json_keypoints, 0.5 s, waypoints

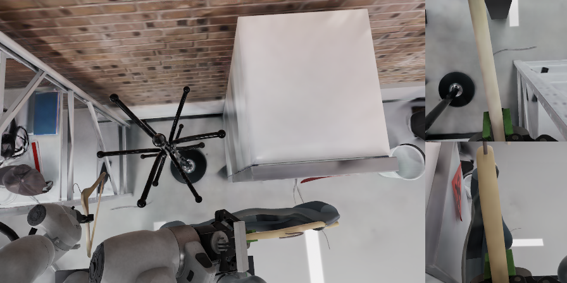R 259 -343 1733, -3 -77 -64, -99 -8 14, 13. L 268 291 1122, -17 -5 -98, -7 100 -4, 13. Camera 380 -268 2419, 15 -1 -99, -7 -100 0
{"right": {"points": [262.0, -251.3, 1809.3, 275.0, -342.1, 1730.2, 242.3, -344.8, 1734.8]}, "left": {"points": [288.1, 296.9, 1239.8, 267.2, 307.3, 1121.0, 269.4, 274.5, 1122.3]}}

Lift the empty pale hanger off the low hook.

{"right": {"points": [251.5, -142.3, 1653.9, 255.2, -231.9, 1573.4, 235.0, -232.8, 1576.1]}, "left": {"points": [288.3, 297.1, 1239.5, 267.7, 301.2, 1120.9, 269.0, 281.1, 1121.7]}}
